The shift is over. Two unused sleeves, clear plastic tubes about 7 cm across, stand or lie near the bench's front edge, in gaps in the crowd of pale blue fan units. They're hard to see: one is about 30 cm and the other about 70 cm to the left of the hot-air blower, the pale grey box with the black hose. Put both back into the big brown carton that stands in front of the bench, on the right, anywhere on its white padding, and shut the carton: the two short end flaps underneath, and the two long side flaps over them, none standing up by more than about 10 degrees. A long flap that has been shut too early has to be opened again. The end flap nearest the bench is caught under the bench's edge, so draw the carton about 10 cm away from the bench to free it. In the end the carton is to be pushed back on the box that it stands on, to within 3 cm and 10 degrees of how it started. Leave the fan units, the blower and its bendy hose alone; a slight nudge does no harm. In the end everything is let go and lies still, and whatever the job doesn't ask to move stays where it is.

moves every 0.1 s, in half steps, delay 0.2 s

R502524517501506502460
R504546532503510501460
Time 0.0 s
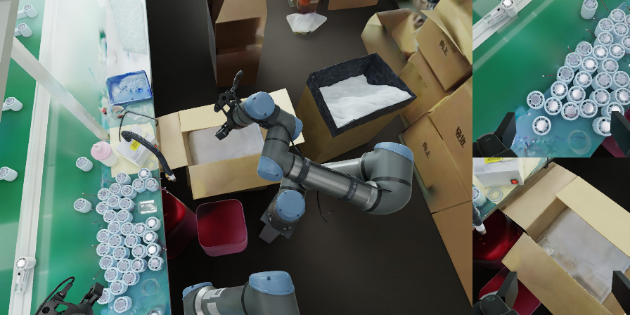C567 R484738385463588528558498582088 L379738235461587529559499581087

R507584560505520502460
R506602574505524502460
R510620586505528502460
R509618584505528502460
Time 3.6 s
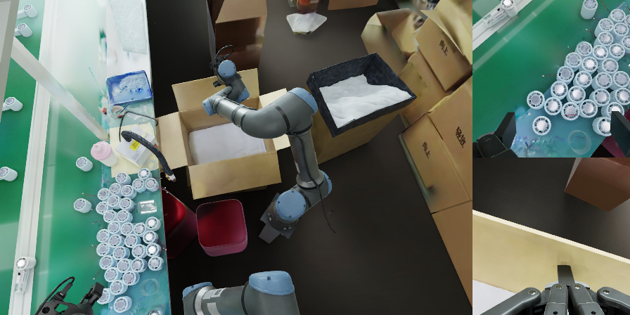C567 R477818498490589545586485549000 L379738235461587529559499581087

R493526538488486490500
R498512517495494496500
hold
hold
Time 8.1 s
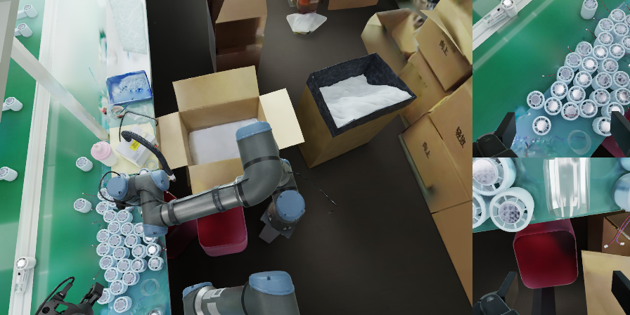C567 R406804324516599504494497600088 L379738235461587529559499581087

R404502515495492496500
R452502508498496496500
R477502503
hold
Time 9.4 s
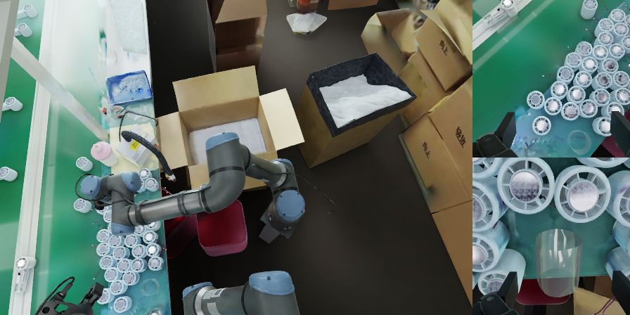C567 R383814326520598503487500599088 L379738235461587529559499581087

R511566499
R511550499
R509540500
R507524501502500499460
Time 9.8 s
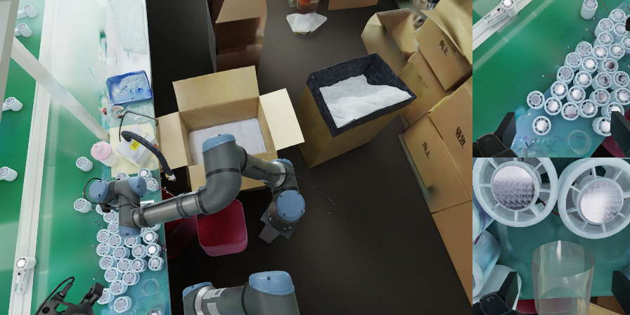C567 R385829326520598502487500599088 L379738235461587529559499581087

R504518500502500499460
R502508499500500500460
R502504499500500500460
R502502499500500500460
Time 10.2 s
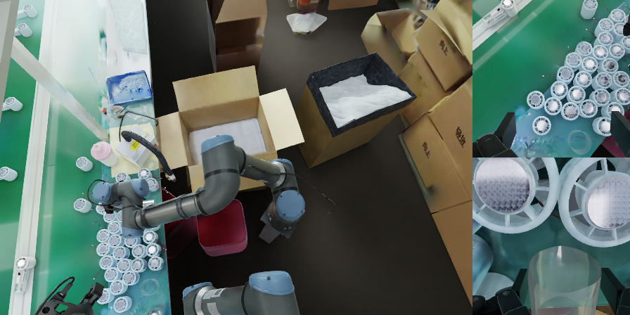C567 R386833326520598503487500599067 L379738235461587529559499581087

R504502498500500500460
R504502498500500500460
hold
hold
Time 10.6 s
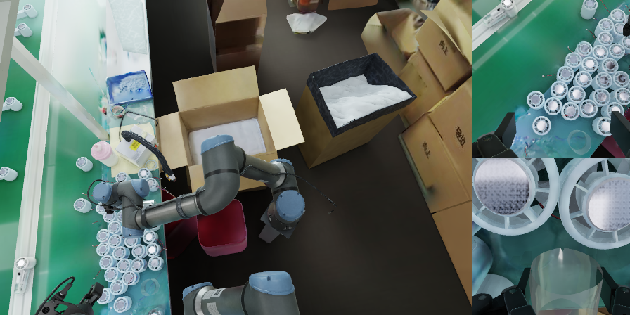C567 R385833326520598503487500599063 L379738235461587529559499581087

hold
R497472499
R492444498
R485402497
R482384496
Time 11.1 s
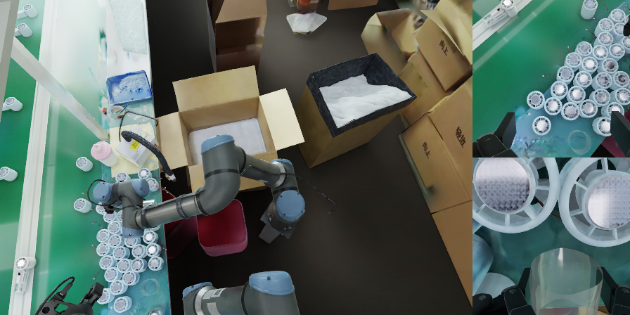C567 R385831326521598503487500599063 L379738235461587529559499581087

R499366494
R517362493
R575404487
R616450483
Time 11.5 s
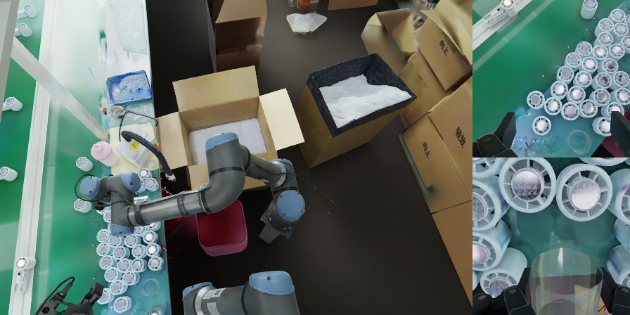C567 R384811325521598503487500599063 L379738235461587529559499581087

R650494479
R646498481
R649504486
R648502493
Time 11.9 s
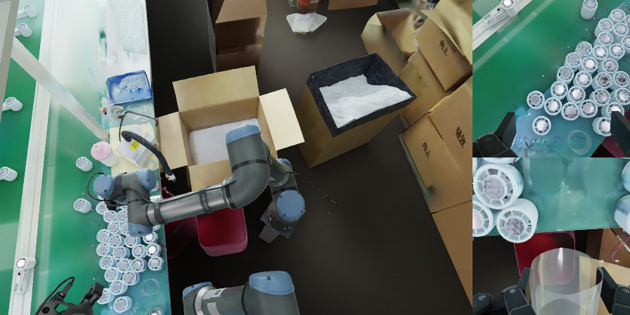C567 R405802322521598503487500599063 L379738235461587529559499581087

R647502516
R643502534
R632500565
R623500582
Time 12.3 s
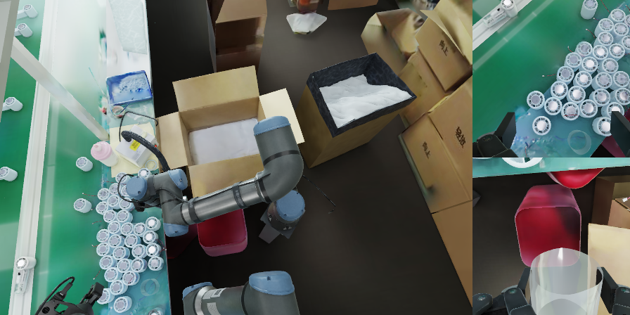C567 R432803323521598503487500599063 L379738235461587529559499581087

R606502604
R594504613
R569510629
R555516636
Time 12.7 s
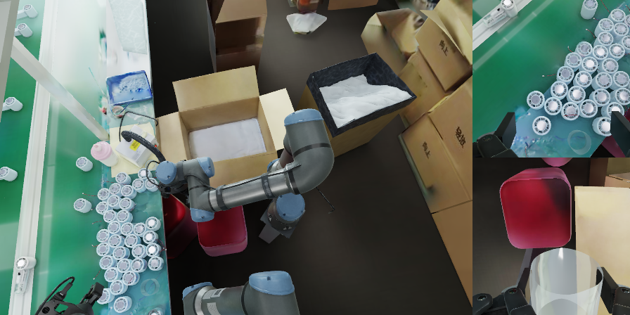C567 R453804338520598503487500599063 L379738235461587529559499581087

R527524644
R512530646
R495532648
R492532647500498500490
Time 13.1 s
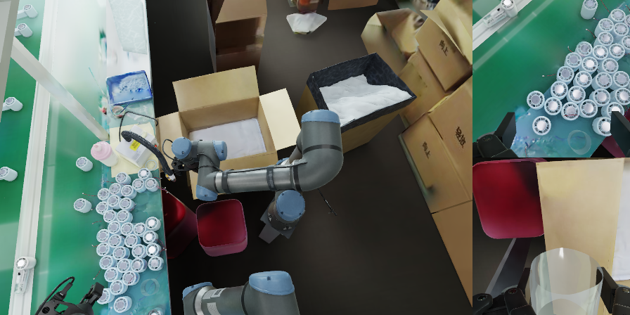C567 R462806360520598503487500599063 L379738235461587529559499581087

R490530646
R490532646
R490532646
R491532648
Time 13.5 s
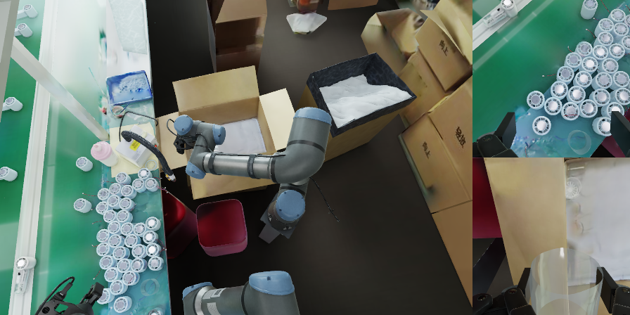C567 R461813390520598503487500599063 L379738235461587529559499581087

R491534648
R492536647
R491556636
R492570629
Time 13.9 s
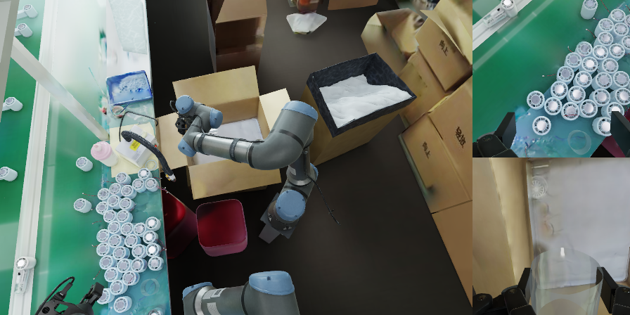C567 R459818414520598503487500599063 L379738235461587529559499581087

R493602601
R496620582
R498642542
R498646526
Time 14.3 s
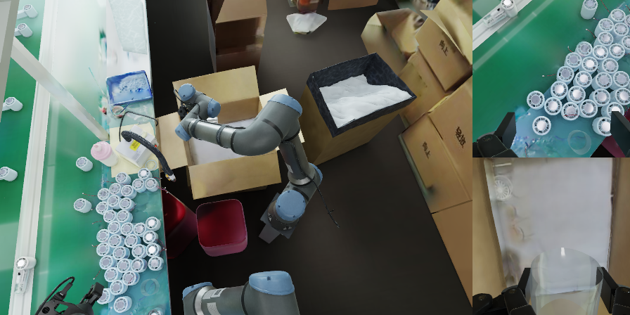C567 R458833439520598503487500599063 L379738235461587529559499581087

R500650504
R501652502
R504652498
R502652499
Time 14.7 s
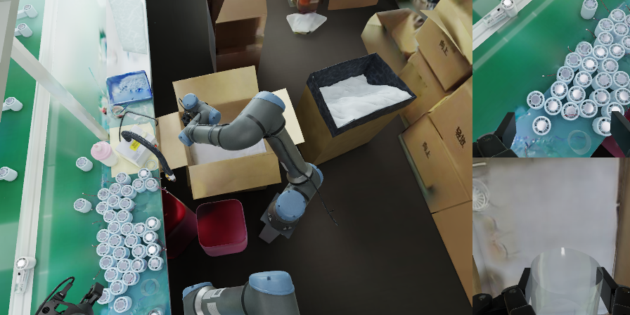C567 R457860443520598503487500599063 L379738235461587529559499581087

R502638499
R500626500
R500590500
R500568500
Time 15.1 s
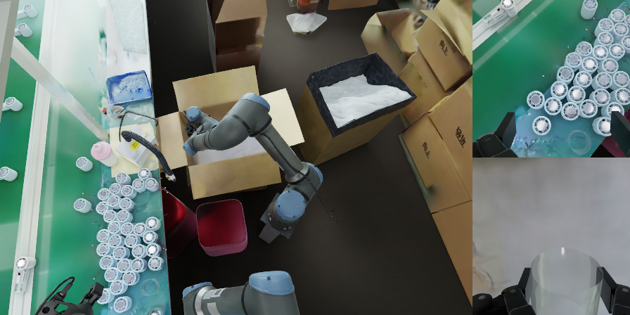C567 R457886443520598503487500599063 L379738235461587529559499581087

R500548500
R500550500
R500532500500500500525
R500516500500500500525
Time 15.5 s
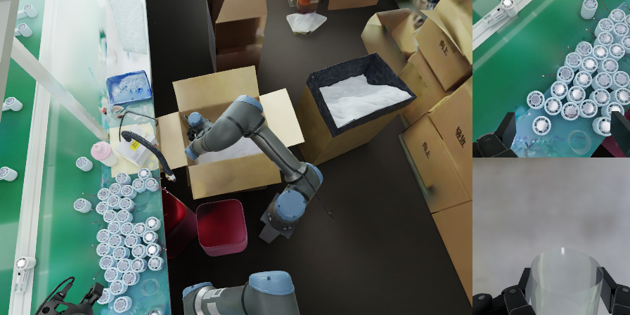C567 R458899443520598503487500599063 L379738235461587529559499581087

R498502501500500500525
R500502500500500500518
R500500500500500500506
hold
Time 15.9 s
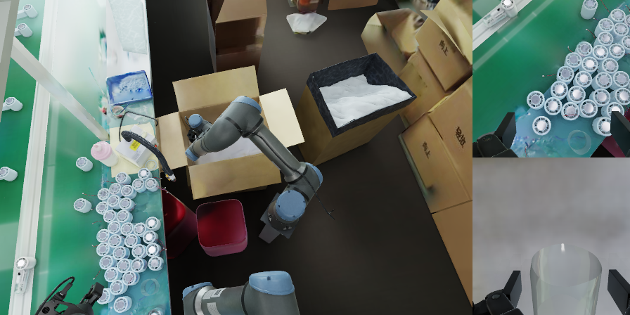C567 R457902443520598503487500599085 L379738235461587529559499581087

hold
R500470500 L507484517500504500500
R500442500 L515470533500508500500
R502396499 L523454547500514500500
R502376499 L525454550500514500500
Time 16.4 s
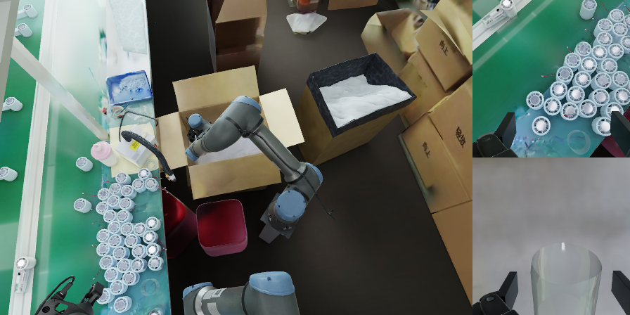C567 R458899443520598502487500599088 L379736236462587530560499580087

R504356498 L524450553500514500500
R504352498 L525450555500514500500
R504346495 L524448553500514500500
R504346495 L525450555500514500500
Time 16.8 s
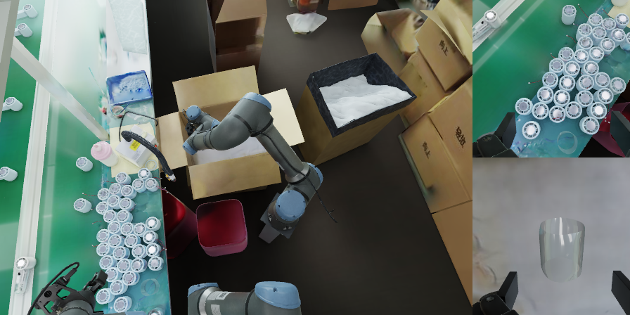C567 R458881443521598502487500599088 L383729244464587533566499575087

R506348490 L524450553500514500500
R506350486 L525450555500516500500
R504356461501504502500 L524450553500516500500
R502364440501506502500 L525452555500514500500
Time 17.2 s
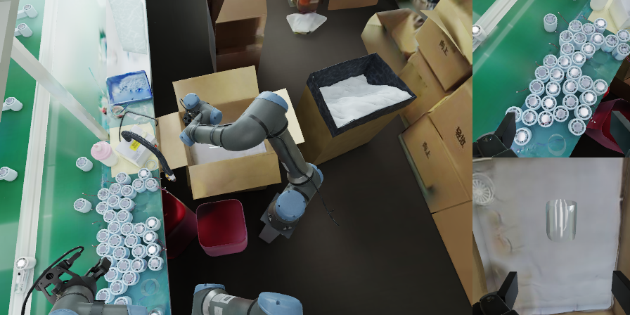C567 R460850441521598502487500599088 L388719255467587536573499568087

R503388403502512504500 L526450552500514500500
R502408385502514504500 L527450554500514500500
R502436365502516504500 L524452549500514500500
R501450359502516504500 L521458548500512500500
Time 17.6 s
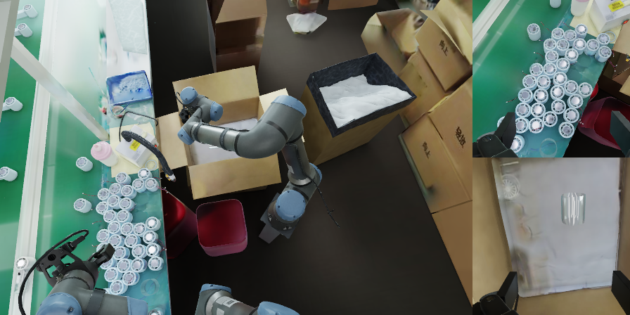C567 R460827429520598502492500600088 L393709265471587539579499561087

R501462354500516504500 L512474527500508500500
R501464354500518504500 L505490513
R501466354500518504500
R501466354502518504500
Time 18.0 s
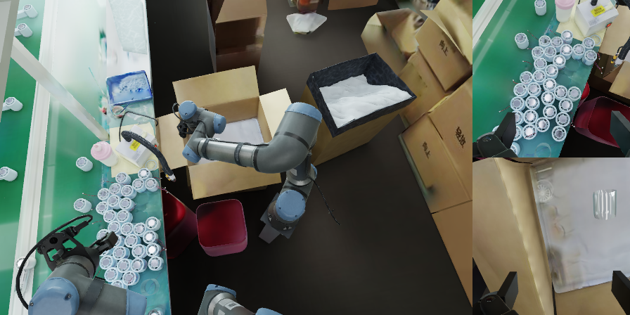C567 R461818403518598501502499600088 L396703272474587541583499556087

R501466354502518504500
R503464353502518504500
R500466352503518505500
R498466352501516506500
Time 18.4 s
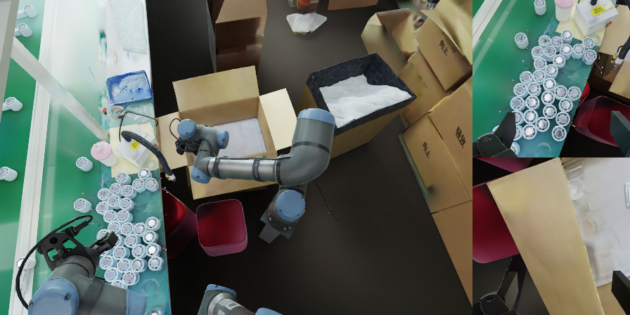C567 R461813380516599500512498599088 L396703272474587541583499556087

R489472352500518504500
R482474353500518504500
R470478355502518504500
R465480358502518504500
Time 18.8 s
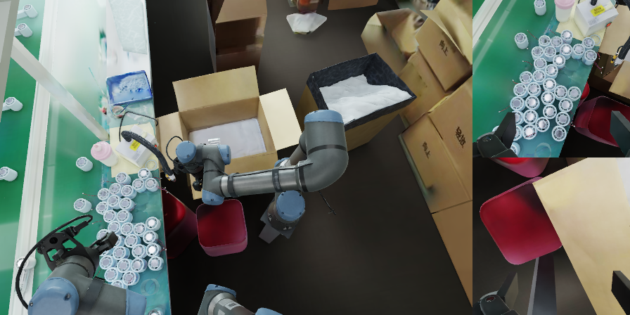C567 R460807350513599499525498597088 L396703272474587541583499556087

R451486358502518504500
R444490362500518504500
R432494364500518504500
R427496369500518504500
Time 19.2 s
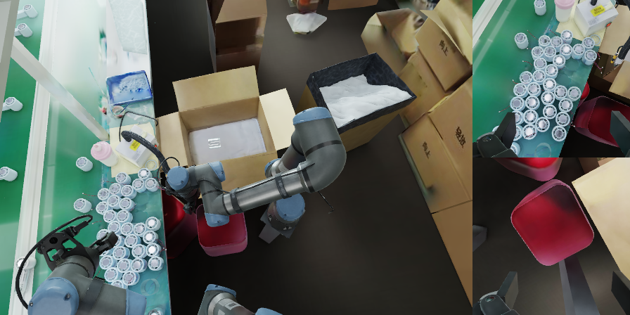C567 R453804324510599499536497593088 L396703272474587541583499556087

R421498370502518504500
R422500372502516504500
R420500372502518504500
R422500372501518506500
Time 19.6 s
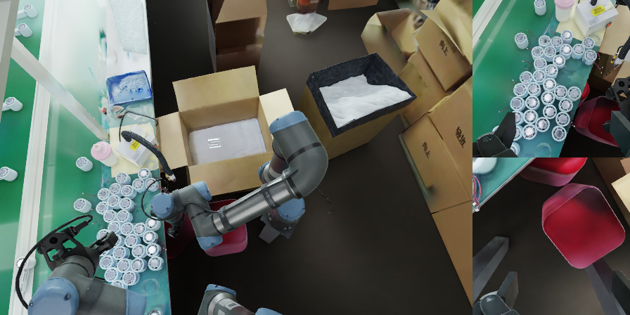C567 R441803303508600499545498589088 L396703272474587541583499556087

R421500370501518506500
R422500372502516504500
R419500371502516504500
R422500372502518504500
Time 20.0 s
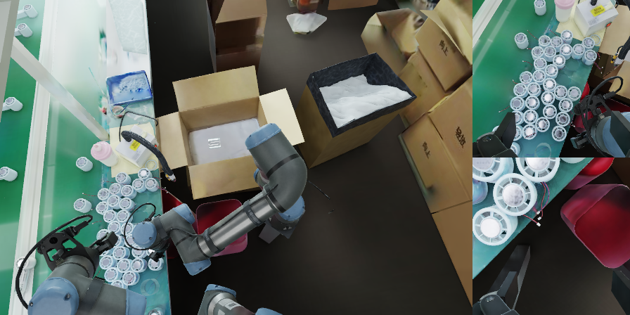C567 R425803277504600499556498583088 L396703272474587541583499556087

R422500372500518504500
R424500375502518504500
R437500395502514504500
R450500415501512502500
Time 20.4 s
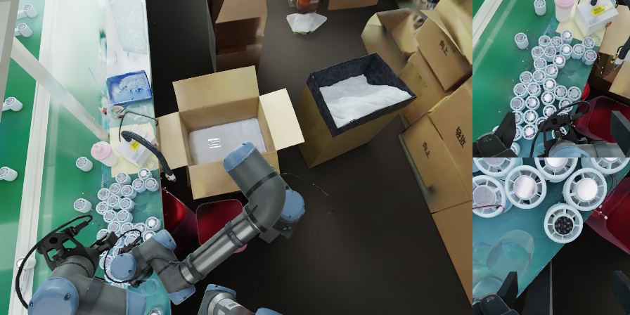C567 R411803253502600499565499576088 L396703272474587541583499556087

R474502455
R490502481
R502502499
hold
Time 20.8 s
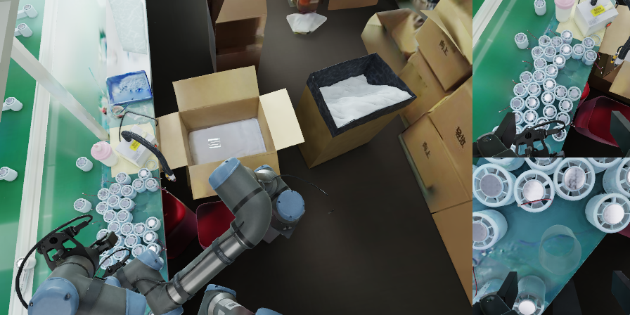C567 R402803240501600500569500572088 L396703272474587541583499556087

hold
hold
R500526496
R503552494
R503580494501500502500
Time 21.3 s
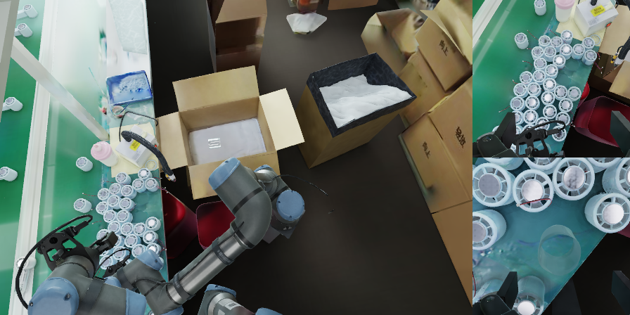C567 R403804240501600500569500572088 L396703272474587541583499556087

R504586495
R502584499
R503578501
R501562502
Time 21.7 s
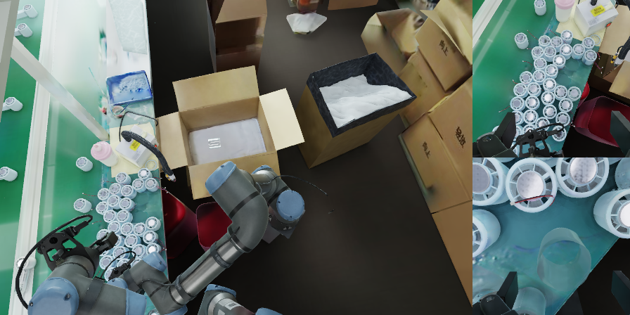C567 R403817239500600500569500572088 L396703272474587541583499556087

R500550500
R500530500502500499460
R501520502502500499460
R501508502500500500460
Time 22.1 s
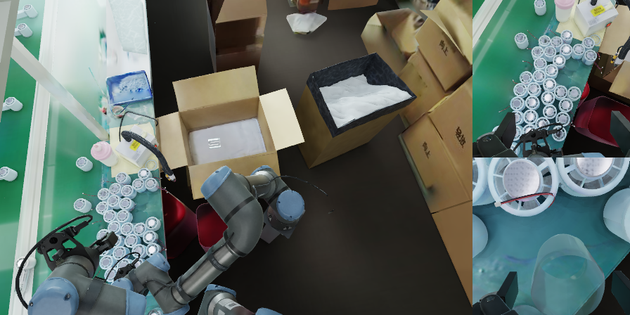C567 R403826239500600500569500572088 L396703272474587541583499556087

R500504500500500500460
R500502500500500500460
R500502500500500500460
R501502502500500500460
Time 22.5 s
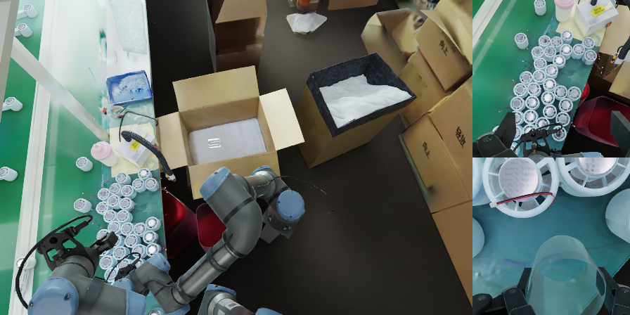C567 R403828239500600500569500572063 L396703272474587541583499556087

hold
R503474501
R503444501
R500406500
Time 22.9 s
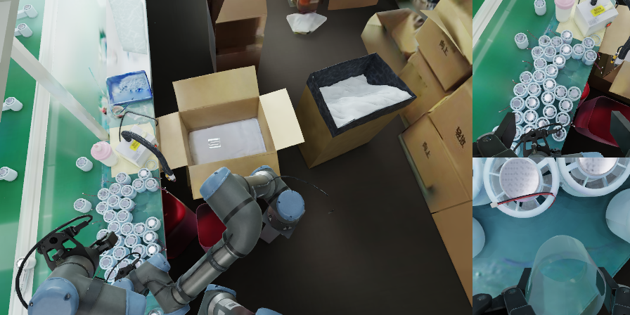C567 R403828239500600500569500572063 L396703272474587541583499556087

R499388498
R512382523500496500490
R527388547500494500490
R551430586500488500490
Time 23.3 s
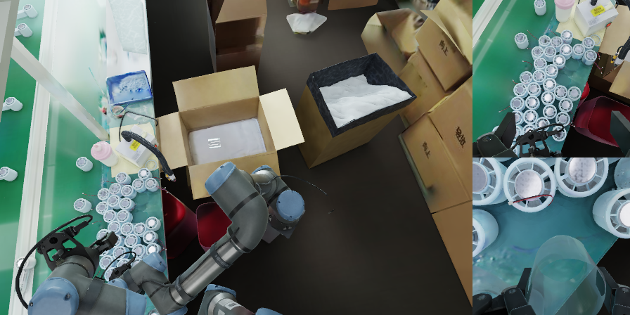C567 R403815239500600501569499572063 L396703272474587541583499556087

R566472610498484501490
R576502629500482500490
R575500628498482501490
R575500628500482500490
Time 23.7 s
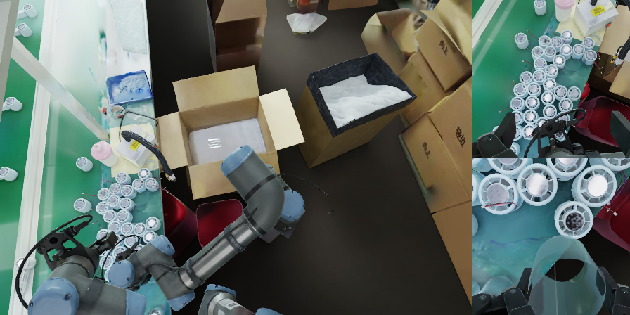C567 R411802252500600501565499576063 L396703272474587541583499556087

R575500628500482500490
R577502627500482500490
R575502628501482502490
R575502628501482502490
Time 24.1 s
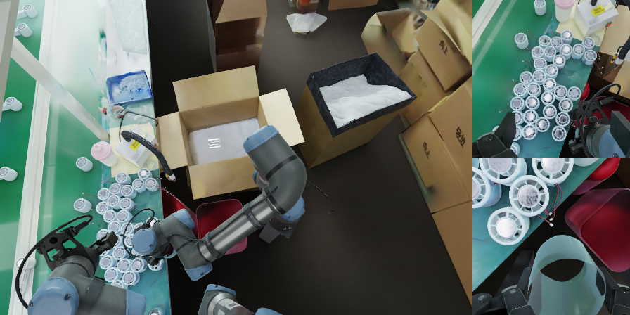C567 R425802275500600500555499583063 L396703272474587541583499556087

R574502626500482500490
R574502626500482500490
R577502627498482501490
R574504630500482500490
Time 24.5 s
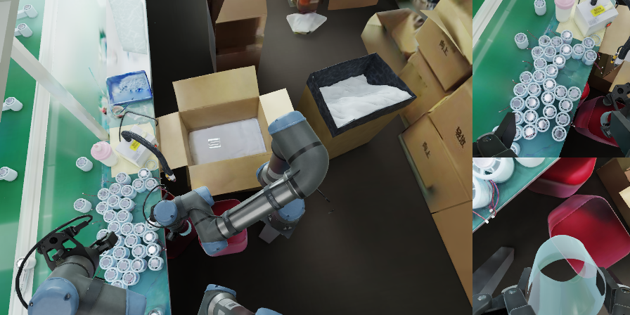C567 R440803301500600501544499590063 L396703272474587541583499556087

R572506630500482500490
R565510631500480500490
R563512634500482500490
R556514638500482500490
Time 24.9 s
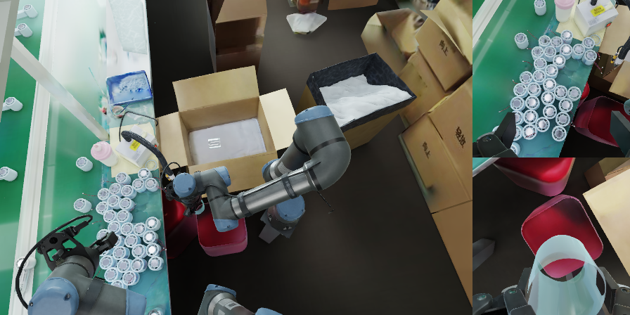C567 R452803322500600500535500594063 L396703272474587541583499556087

R553516637500482500490
R547520638500480500490
R542522638500482500490
R537526641500482500490
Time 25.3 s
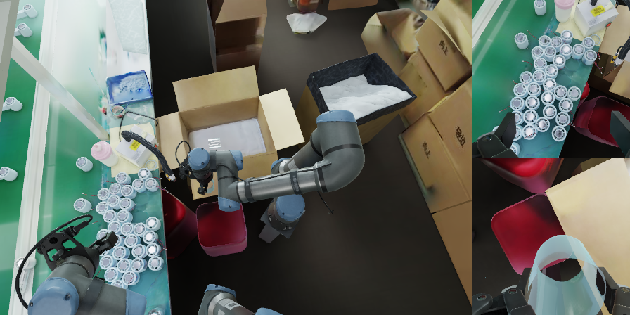C567 R464806350500600500522500598063 L396703272474587541583499556087

R535526642500482500490
R533526641500482500490
R533526641500482500490
R533528641500482500490
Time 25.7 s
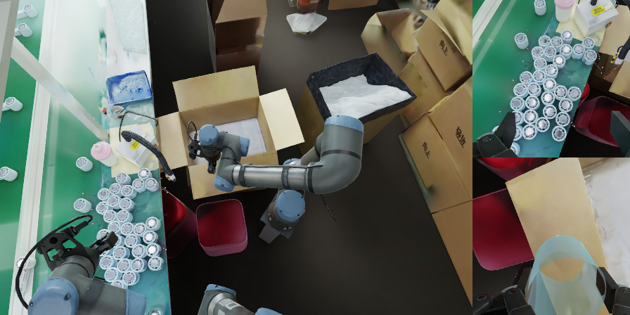C567 R470811375500600500510500599063 L396703272474587541583499556087

R533528641500482500490
R533528641500482500490
R533526641500482500490
R533526641500482500490
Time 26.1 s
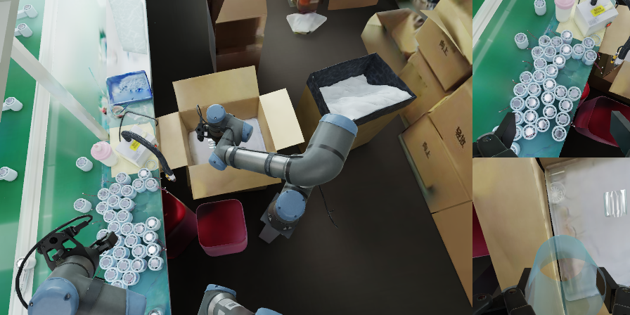C567 R476815398500600500500500600063 L396703272474587541583499556087

R533528641500482500490
R532542637500482500490
R531556631500482500490
R526586608500486500490
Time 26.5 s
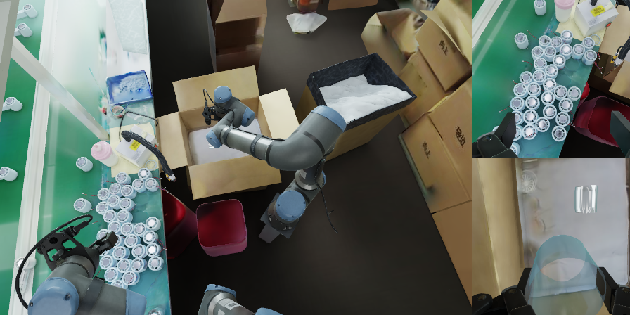C567 R482821427500600500487500599063 L396703272474587541583499556087

R521608591500488500490
R514632556500494500490
R508640536
R504646512
